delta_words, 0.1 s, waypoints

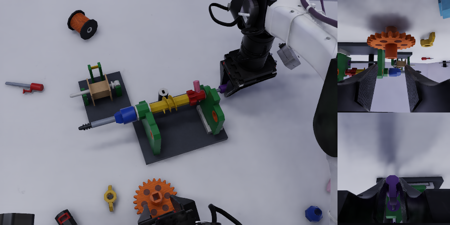R 173 662 420, 6 100 0, 33 -2 -94, 18. L 19 626 136, -19 87 46, -93 -1 -37, 43. Camera 706, 5 88 47, 100 -5 0

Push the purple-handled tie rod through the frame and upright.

R left 10 near 3 tipleft 1 close 18 L right 0 tipaway 0 open 1
